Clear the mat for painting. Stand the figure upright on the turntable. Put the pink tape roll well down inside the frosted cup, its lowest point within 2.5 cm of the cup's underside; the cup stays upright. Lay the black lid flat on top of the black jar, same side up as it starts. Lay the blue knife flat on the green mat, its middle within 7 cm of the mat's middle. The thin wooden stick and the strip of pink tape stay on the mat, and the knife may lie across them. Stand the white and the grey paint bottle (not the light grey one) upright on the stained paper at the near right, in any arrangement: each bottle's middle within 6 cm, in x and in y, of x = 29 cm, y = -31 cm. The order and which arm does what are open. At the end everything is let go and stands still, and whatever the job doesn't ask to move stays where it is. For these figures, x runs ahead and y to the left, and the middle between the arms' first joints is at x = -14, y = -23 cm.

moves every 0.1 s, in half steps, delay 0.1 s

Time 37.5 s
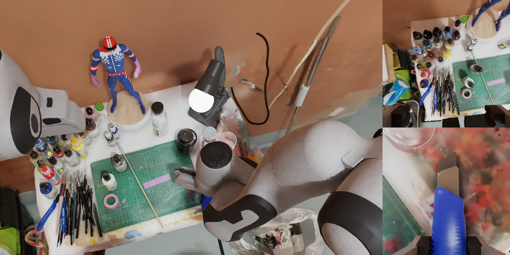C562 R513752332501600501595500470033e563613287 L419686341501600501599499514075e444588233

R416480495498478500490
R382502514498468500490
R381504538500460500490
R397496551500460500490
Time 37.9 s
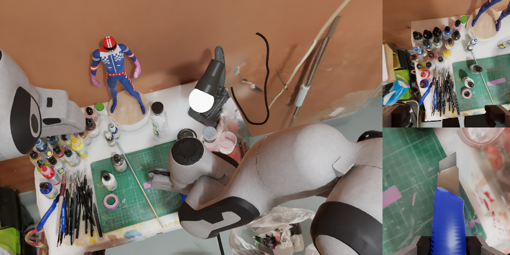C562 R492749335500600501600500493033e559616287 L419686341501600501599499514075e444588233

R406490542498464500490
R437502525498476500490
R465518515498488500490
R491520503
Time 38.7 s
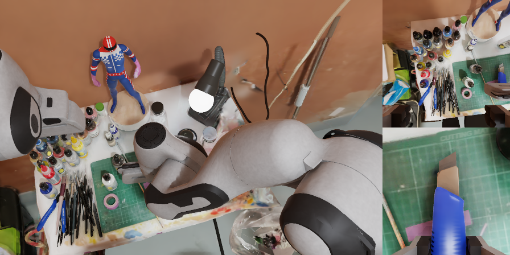C562 R477751341500600500599500512033e553626292 L419686341501600501599499514075e444588233

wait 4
R500508500
R500516500
R498518500
R498512502
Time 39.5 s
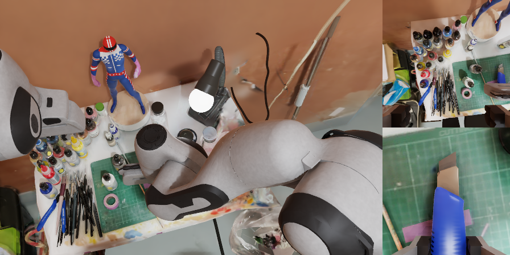C562 R478753340500600499599500512033e553626293 L419686341501600501599499514075e444588233

R498504502
R500504502
R500504502502500500515
R498502502502500500515
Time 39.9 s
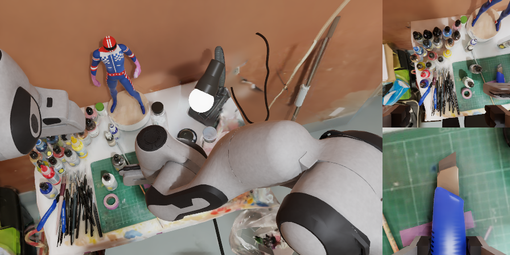C562 R478754341500600500599500512034e553627293 L419686341501600501599499514075e444588233

R498500500500500498513
hold
hold
hold
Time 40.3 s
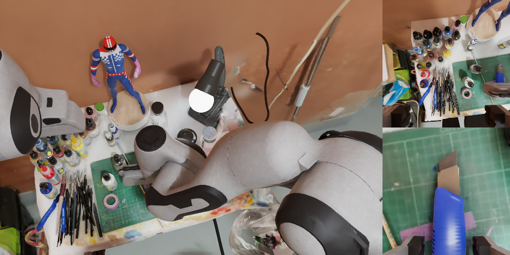C562 R477754341500600500599500512047e553627293 L419686341501600501599499514075e444588233

hold
hold
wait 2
R503478496
R503456492
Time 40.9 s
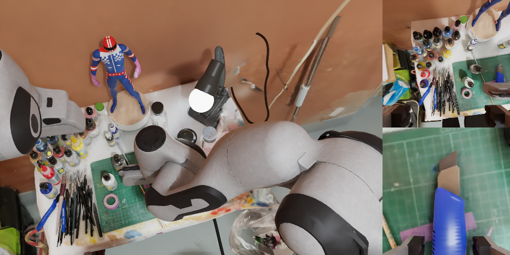C562 R477753341500600500599500512047e554625292 L419686341501600501599499514075e444588233

R546440481
R587442473
R619444474500498502508
R619436478499498504508
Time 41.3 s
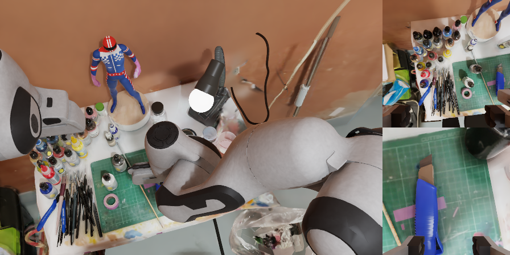C562 R492741338501600501599499512049e562613286 L419686341501600501599499514075e444588233

R615432476500500502508
R615434476
R615436476498500502507
R615436478498498502506
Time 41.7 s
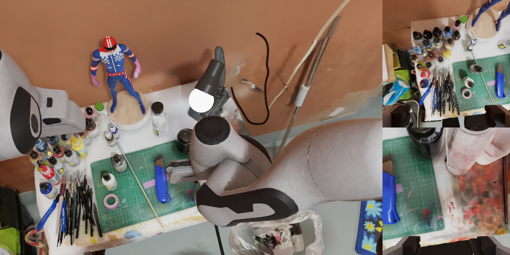C562 R516727334501600500599499512057e577598273 L419686341501600501599499514075e444588233

R617434478500498502507
R615436476500500500505
R615438476498500500507 L512522498500508500500
R615436480498500502505 L523542498500514500500
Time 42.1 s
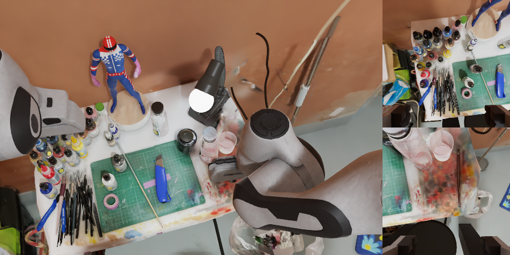C562 R541714330501600501599499512064e589589253 L419686341501600501599499511075e443588234

R615436480500498502507 L541582496500522500495
R615438476500498500505 L549602498500530500495
R615440476498500500507 L555618497500530500490
R617440478498500502505 L555618497502530500500
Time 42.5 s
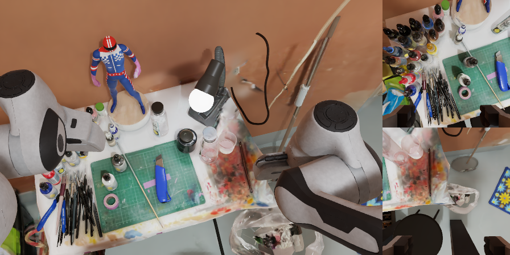C562 R565700326501600500599499512071e597588231 L430706340501600500600499491067e442590242

R609444479500498502506 L553610496502528500493
R601450477 L551602498502526500500
R570468483 L535570499500520502500
R548480489 L522548501500512502500
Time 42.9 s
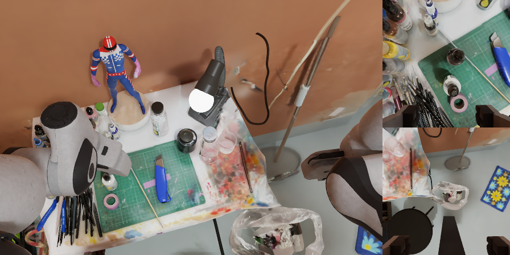C562 R586689323500600501599500513075e602590215 L441727338501600501596499472057e439595253

R517494495 L508516503
R507498495 L502506502
hold
hold
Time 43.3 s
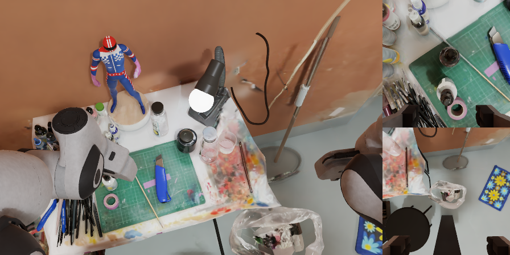C562 R588688322500600500599500513075e602591212 L441730338501600501596499470057e438596257

hold
hold
hold
hold
hold
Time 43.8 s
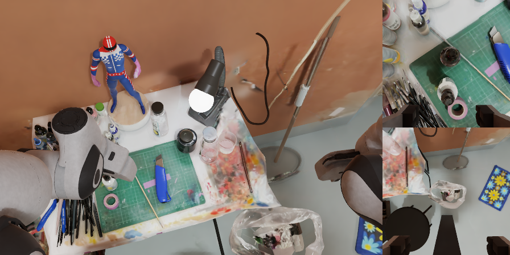C562 R588689322500600500599500513075e602592212 L441730338501600501596500470057e438597258

hold
L502522500500500500485
L502544498500500500485
L502556500500500498489
L500550502
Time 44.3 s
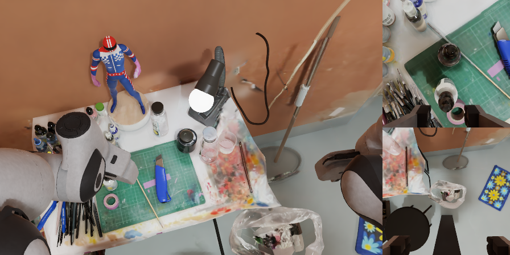C562 R588689322500600500599500513075e602592212 L442737338501600500595499470039e437599261

L497528504
L500518502
L500506502502500502471
L500502502502500502471
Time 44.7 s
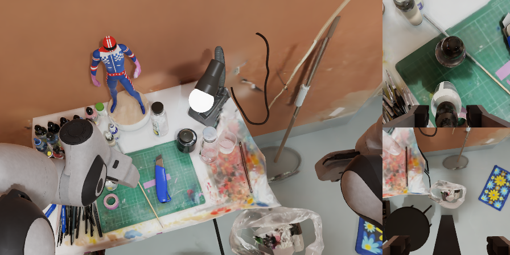C562 R588689322500600500599500513075e602592212 L442742338501600501595499470022e436602266

L500498500500500500487
L500498500500500500490
L500498500500500500490
L500498500500500500490
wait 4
L500480498
L502462498
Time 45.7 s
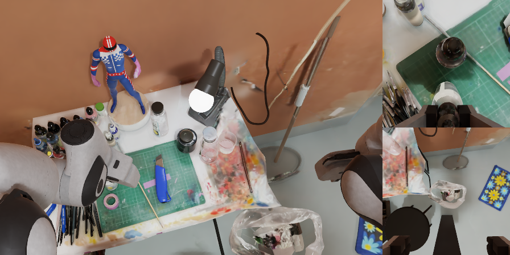C562 R588689322500600500599500513075e602592212 L442741338501600501596500470019e437601265

L546460501
L588474504
L627492506
L627492506
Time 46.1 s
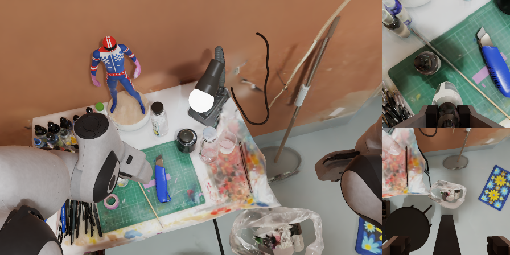C562 R588689322500600500599500513075e602592212 L458734339501600501595499470019e443599262

L623494503
L626496498
L626500496
L624502495
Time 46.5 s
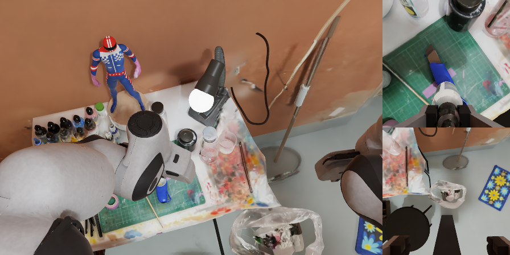C562 R588689322500600500599500513075e602592212 L485732338501600501595499470019e452600263

L624508495
L626510498
L626510498
L626508500
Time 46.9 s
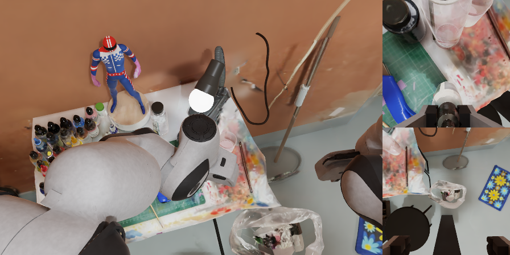C562 R588689322500600500599500513075e602592212 L512734336501600501595499470019e461604267

L615508500
L607510501
L564520502
L532530505
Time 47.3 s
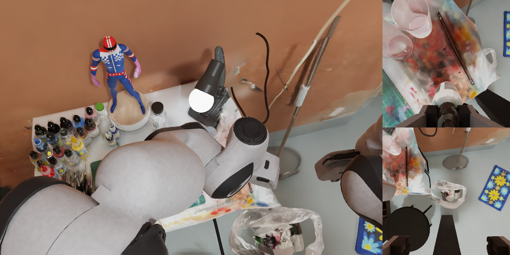C562 R588689322500600500599500513075e602592212 L534736335501600500595499470019e469610270

L503522507
L503508505
hold
hold
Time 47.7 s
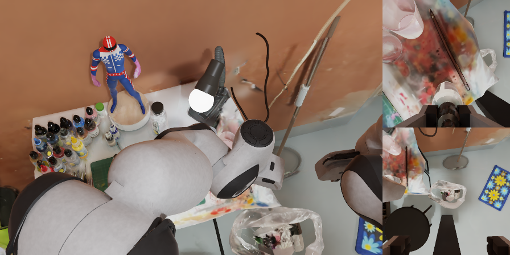C562 R588689322500600500599500513075e602592212 L535738336501600501595499470019e471612272

hold
hold
hold
hold
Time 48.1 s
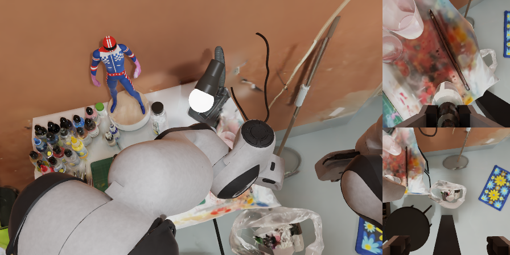C562 R588689322500600500599500513075e602592212 L534738336501600501596500470019e471612272

L500508500
L500516500
L500516502
L502512502
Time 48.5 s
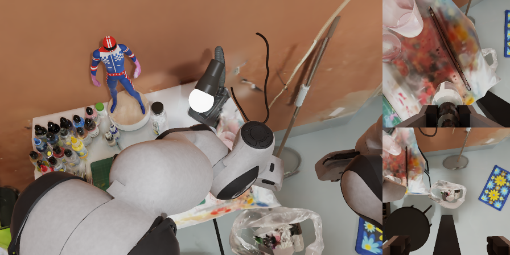C562 R588689322500600500599500513075e602592212 L534741336500600501596500470019e472613273

L502504502
L502504500
L502504502500500498519
L502502502500500498519
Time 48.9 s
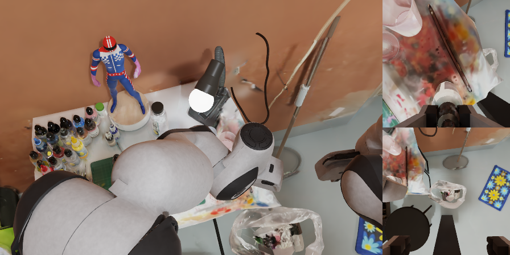C562 R588689322500600500599500513075e602592212 L534741336501600501596500470022e472614273

L500502500500500500516
hold
hold
hold
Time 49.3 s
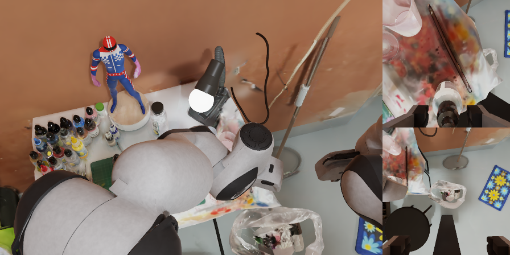C562 R588689322500600500599500513075e602592212 L534742336501600501596500470038e472613272

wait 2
L502478502
L502456502
L467434493500502500500
L433432485
L394450481498504498506
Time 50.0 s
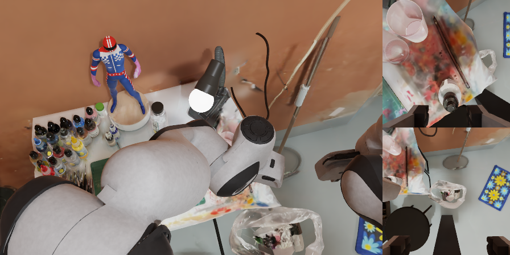C562 R588689322500600500599500513075e602592212 L528731335500600502595500470038e467607267

L381464481498508498506
L376480493498508498508
L376482505500506498500
L381492524500508500506
